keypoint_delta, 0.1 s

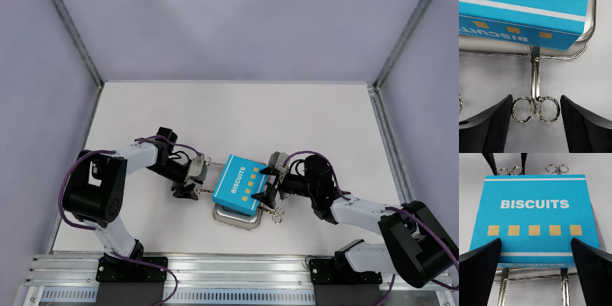R 84 849 414, -90 27 34, 35 0 94, 83. L -107 912 424, 77 62 -16, -20 -2 -98, 54. Camera 965, -1 85 52, 100 1 0

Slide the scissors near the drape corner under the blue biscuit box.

R501503499500504494503507502 L501500500495500483503499522
